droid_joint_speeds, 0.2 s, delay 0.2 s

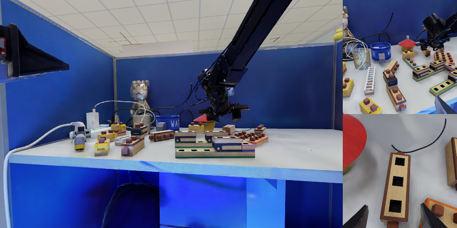R joints 19 126 89 -5 39 24, 564 -231 69, 72 -41 -56, -43 -90 10, 50. L joints -19 3 2 2 14 1, 217 190 193, 85 -53 1, -53 -85 0, 88. Camera -54 -23 124, 100 1 -4, 1 -100 -1

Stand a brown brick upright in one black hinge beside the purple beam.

[-0.01, 0.09, 0.01, 0.18, 0.03, 0.06, 0.43, 0.00, 0.00, 0.00, 0.00, 0.00, 0.00, 0.00]
